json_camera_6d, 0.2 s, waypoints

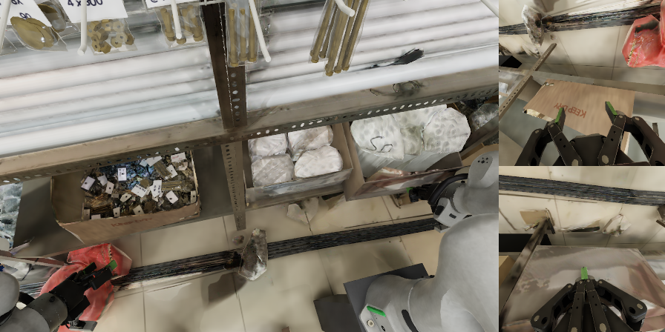R 585 87 960, -13 -3 99, -94 33 -11, 0. L -455 308 834, 27 -31 91, -91 22 35, 88. Camera 1002, 0 -44 -90
{"right": {"position": [0.585, 0.087, 0.960], "rotation": [0.320, 0.945, 0.069, -0.939, 0.326, -0.111], "gripper": 0.000}, "left": {"position": [-0.455, 0.308, 0.834], "rotation": [0.307, 0.926, 0.219, -0.911, 0.220, 0.348], "gripper": 0.088}}

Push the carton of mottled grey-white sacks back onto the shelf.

{"right": {"position": [0.581, 0.077, 0.964], "rotation": [0.328, 0.940, 0.088, -0.935, 0.337, -0.108], "gripper": 0.000}, "left": {"position": [-0.455, 0.308, 0.834], "rotation": [0.307, 0.927, 0.218, -0.911, 0.219, 0.349], "gripper": 0.088}}
